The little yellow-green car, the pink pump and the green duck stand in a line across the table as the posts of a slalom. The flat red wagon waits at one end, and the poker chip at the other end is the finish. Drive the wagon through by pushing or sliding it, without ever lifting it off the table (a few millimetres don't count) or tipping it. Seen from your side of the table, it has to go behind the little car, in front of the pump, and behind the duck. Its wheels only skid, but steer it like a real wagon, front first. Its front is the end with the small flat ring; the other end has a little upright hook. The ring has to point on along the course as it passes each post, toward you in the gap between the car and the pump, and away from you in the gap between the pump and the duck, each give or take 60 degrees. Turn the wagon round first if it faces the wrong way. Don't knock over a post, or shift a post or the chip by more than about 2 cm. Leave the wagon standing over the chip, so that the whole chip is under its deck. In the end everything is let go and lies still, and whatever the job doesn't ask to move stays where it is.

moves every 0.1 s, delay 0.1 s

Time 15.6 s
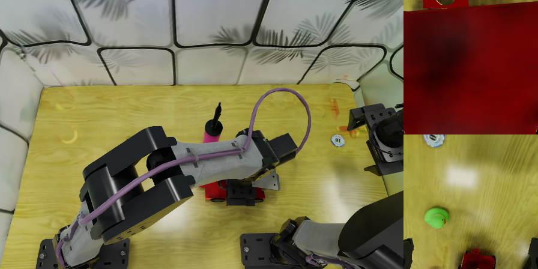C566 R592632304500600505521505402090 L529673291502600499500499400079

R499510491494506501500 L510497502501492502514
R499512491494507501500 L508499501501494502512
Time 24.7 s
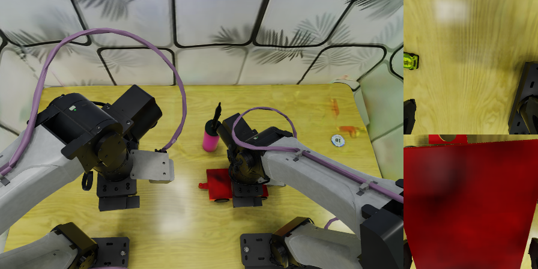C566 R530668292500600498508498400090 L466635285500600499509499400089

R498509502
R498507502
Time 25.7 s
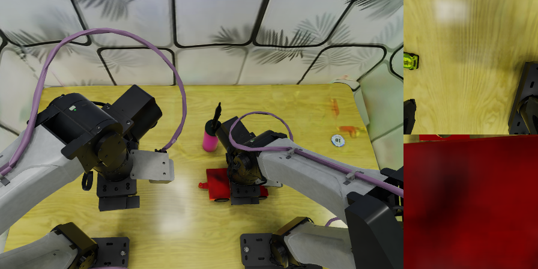C566 R530673292500600498508498400079 L466635285500600499509499400089

R500500501500500500495
R500500500500500500495
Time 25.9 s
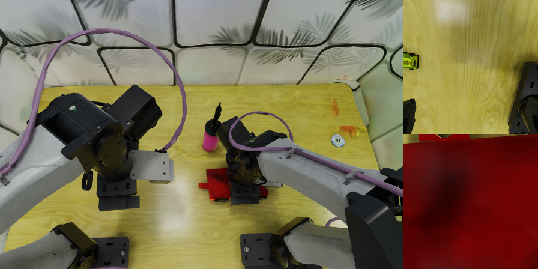C566 R530673292500600498508498400079 L466635285500600499509499400089

R500500500500500500506
hold
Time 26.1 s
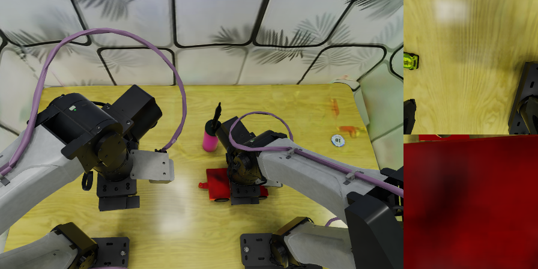C566 R530673292500600498508498400079 L466635285500600499509499400089

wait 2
R503502499500495499500
R505505497501491497500
R509504497501483497500
R513504497501476498500
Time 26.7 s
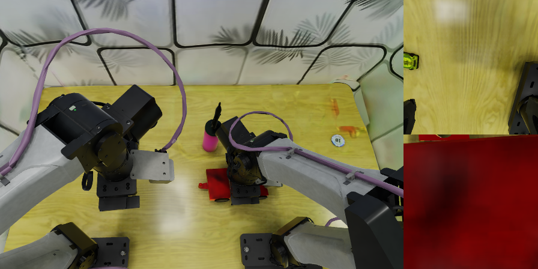C566 R530673292500600499510499401079 L466635285500600499509499400089

R516504498501471497500
R518504499501468497500
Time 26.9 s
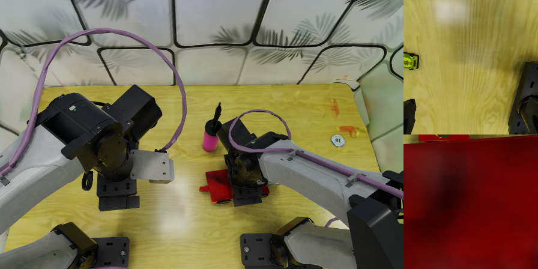C566 R531673292500600499520499402079 L466635285500600499509499400089

R518504501501467497500
R518504502500466496500
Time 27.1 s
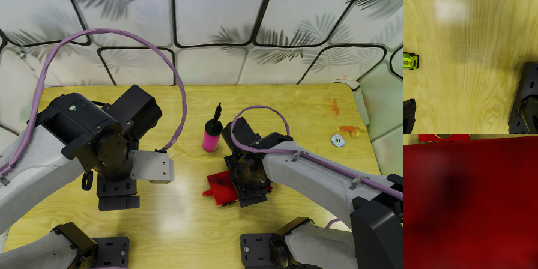C566 R532673292499600500533500406079 L466635285500600499509499400089

R515502508501466496500
R513500513502465496500
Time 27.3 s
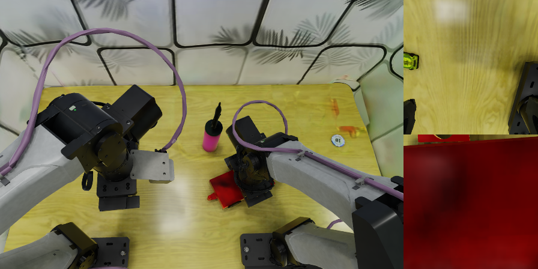C566 R534673293499600500546500411079 L466635285500600499509499400089

R512500518502465497500
R510500522502465497500
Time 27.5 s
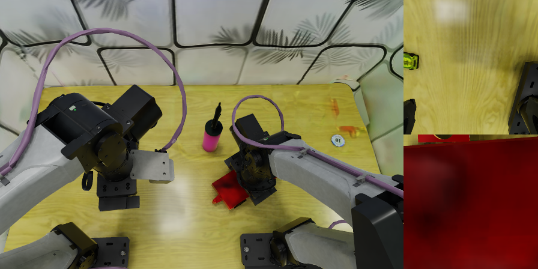C566 R535673294500600500559500419079 L466635285500600499509499400089

R508500528502466497500
R507500534503466497500
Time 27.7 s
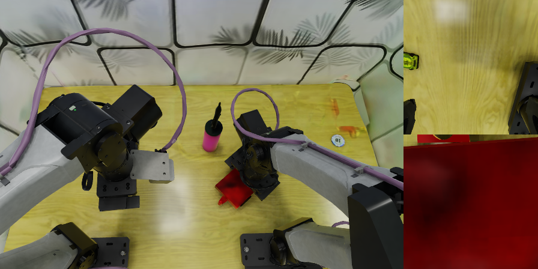C566 R537673297500600499570499429079 L466635285500600499509499400089

R508500542503468498500
R510500548503469498500
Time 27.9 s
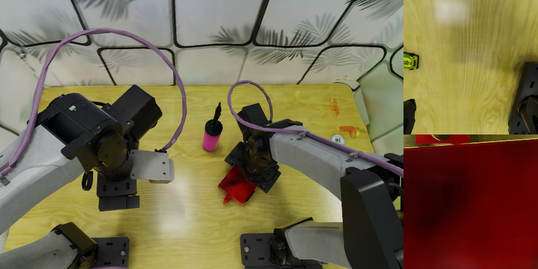C566 R537673300501600498580498439079 L466635285500600499509499400089

R511500552503475499500
R512499554503479499500
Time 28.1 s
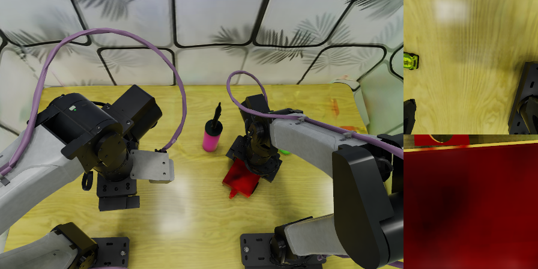C566 R539674307502600497586497450079 L466635285500600499509499400089

R510498543503485499500
R508498542503490499500
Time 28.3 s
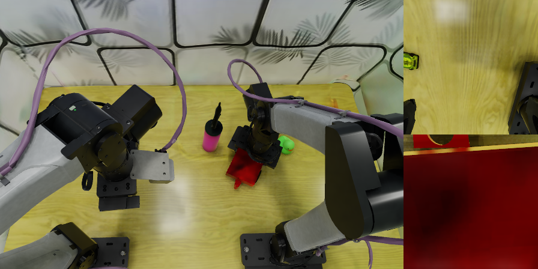C566 R541674314502600498590498457079 L466635285500600499509499400089

R507499542502494499500
R506499541502497500500
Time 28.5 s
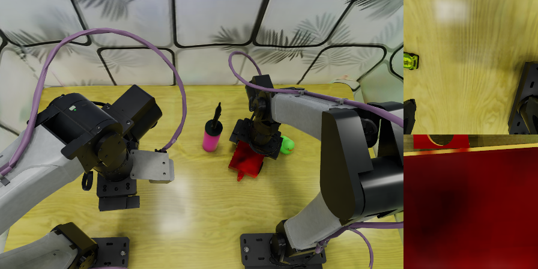C566 R542674321502600498592497461079 L466635285500600499509499400089

R507499544502503500500
R509499543501508499500
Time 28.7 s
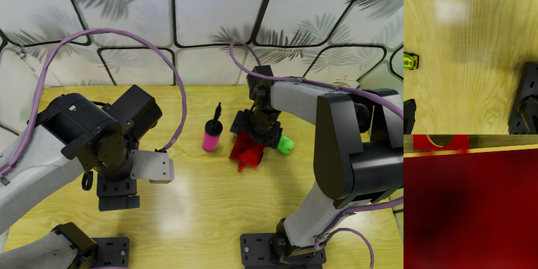C566 R542674327502600498592498461079 L466635285500600499509499400089

R507499532501507499500
R510499529501512499500
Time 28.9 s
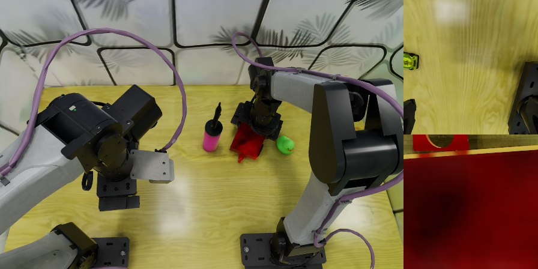C566 R543674333502600499591498458079 L466635285500600499509499400089

R513500526500517499500
R518500530500523499500
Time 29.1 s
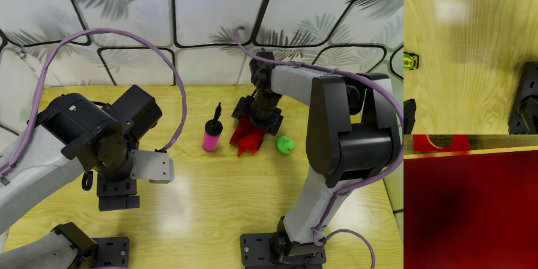C566 R544674337502600499589498454079 L466635285500600499509499400089

R521500530500527499500
R523500523500529499500
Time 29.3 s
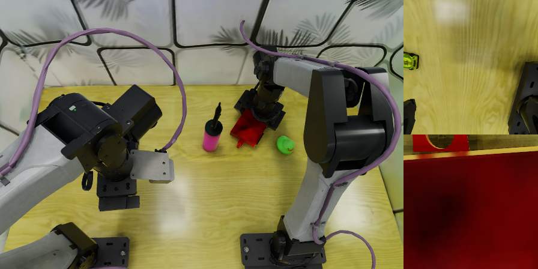C566 R548674343502600499581498441079 L466635285500600499509499400089

R524501520500530499500
R526501515500530499500
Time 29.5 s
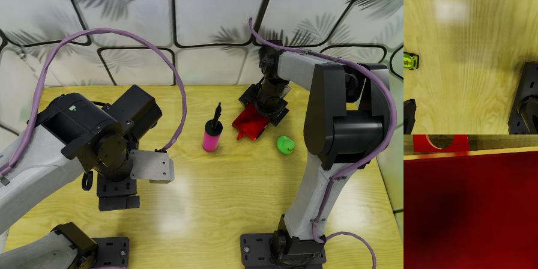C566 R550674346502600499574498433078 L466635285500600499509499400089

R527501514500530499500
R528501510499530499500
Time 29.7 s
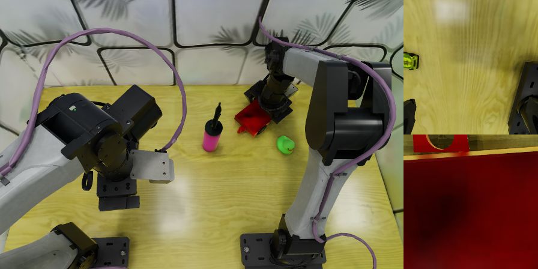C566 R554674348502600499564498423078 L466635285500600499509499400089

R529501509499530499500
R530501505499530499500
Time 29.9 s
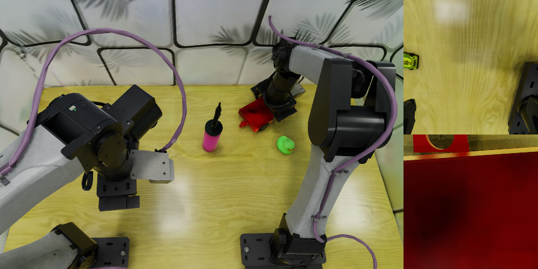C566 R558674350501600498552498415078 L466635285500600499509499400089

R531501502499530498500
R533501497499530498500
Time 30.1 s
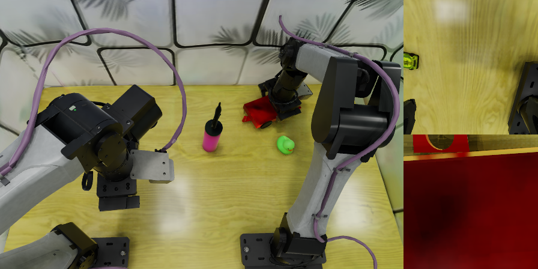C566 R562674351501600498539498408078 L466635285500600499509499400089

R534500495499530498500
R537495493501530498500
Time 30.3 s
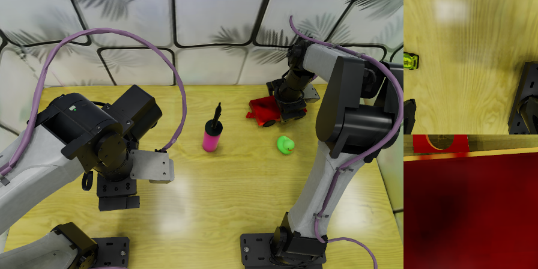C566 R567674351501600498525498403078 L466635285500600499509499400089

R539489491503530498500
R540490485503530498500
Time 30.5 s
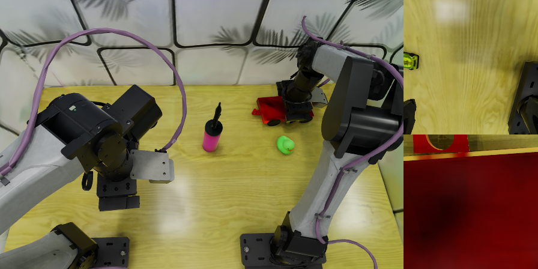C566 R573674350501600498511498401078 L466635285500600499509499400089

R541490479502529498500
R530490485502521498500
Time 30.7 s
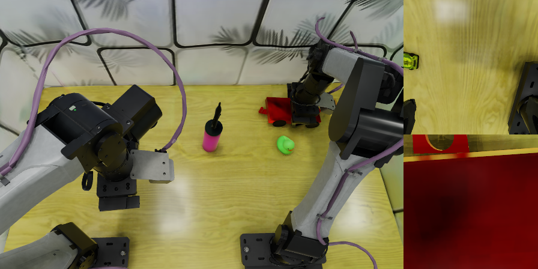C566 R579674347500600498496498400078 L466635285500600499509499400089

R530490485503519497500
R530491482503519497500
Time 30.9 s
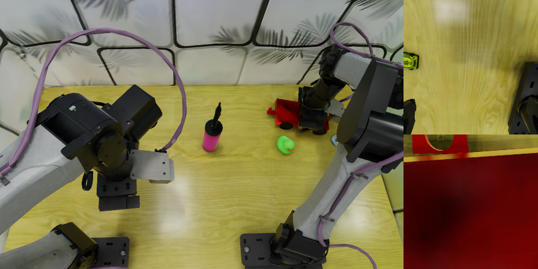C566 R584674343500600497484497401078 L466635285500600499509499400089

R530491481503518497500
R537491479502519497500
